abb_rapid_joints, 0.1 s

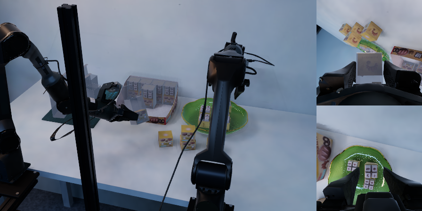R joints 0 125 -105 5 51 -14, 525 -278 100, 34 7 -94, 22 -98 1, 61. L joints -39 96 -25 21 -44 -41, 259 7 122, 49 -75 -44, 58 66 -47, 47. Camera -732 -358 803, 82 23 -52, 26 -96 0
T_ROB_R: MoveAbsJ [-0.5,125.4,-104.7,4.6,50.9,-14.2], vmax, fine, tool0;
T_ROB_R: g_MoveTo 61.4;
T_ROB_L: MoveAbsJ [-39.2,95.9,-25.1,21.3,-43.7,-40.7], vmax, fine, tool0;
T_ROB_L: g_MoveTo 46.7;

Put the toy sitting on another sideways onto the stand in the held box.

T_ROB_R: MoveAbsJ [0.1,128.8,-104.7,3.9,47.1,-13.4], vmax, fine, tool0;
T_ROB_R: g_MoveTo 62.4;
T_ROB_L: g_MoveTo 36.6;
